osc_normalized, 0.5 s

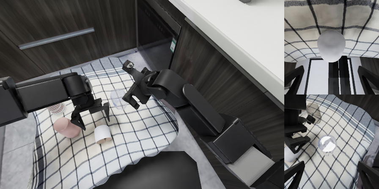R 480 61 205, 36 60 -72, 87 -49 2, 98. L 378 211 101, -58 -23 -78, 36 -93 1, 98. Base. Camera 218 26 615, 50 -1 -87, -1 -100 0

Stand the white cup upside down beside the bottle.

[0.000, 0.000, 0.000, 0.000, 0.000, 0.000, -0.99, -0.166, -0.073, -0.186, -0.017, 0.021, -0.041, -0.98, 0.000, 0.000, 0.000]
